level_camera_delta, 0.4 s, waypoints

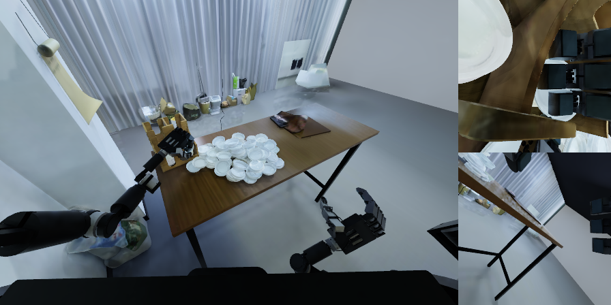R 458 596 356, -1 38 93, -100 0 -1, 114, tips -112 -40 144, -161 -173 131, -137 -196 131, -110 -215 123. L -230 624 702, 14 95 28, -7 -27 96, 0, tips -110 77 120, -88 84 107, -55 89 101, -38 111 88. Base. Camera 685, 0 67 74, 100 0 0

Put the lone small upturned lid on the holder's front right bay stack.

R500500500i500500500m501501500 L500505499500500499500i500500500m500500500r501500503 B500500500
